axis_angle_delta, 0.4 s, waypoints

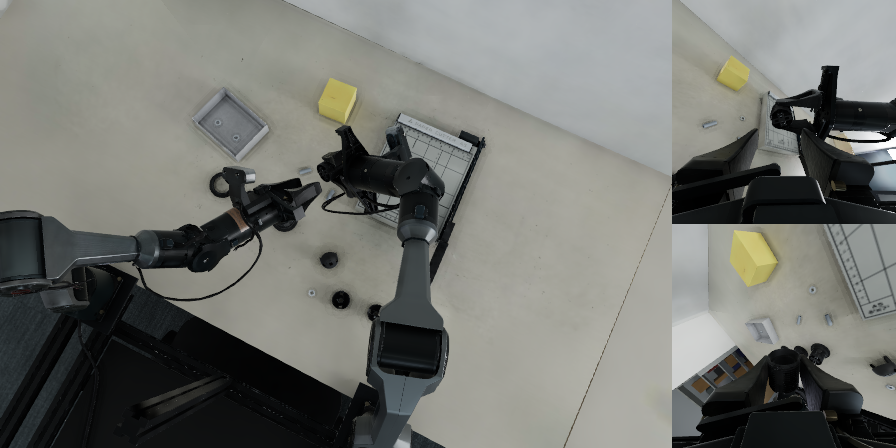R 391 -27 153, 4 68 -73, -53 -61 -59, 37. L 330 3 172, 82 -43 -37, -4 -68 73, 53. Camera 130 -156 1101, 17 8 -98, 43 -90 0

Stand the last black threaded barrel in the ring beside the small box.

right position: 0.0 0.0 0.0; gripper: 2.3
left position: 4.2 -1.7 -1.1; rotation: -0.26 -0.60 0.76 2.3; gripper: 5.4
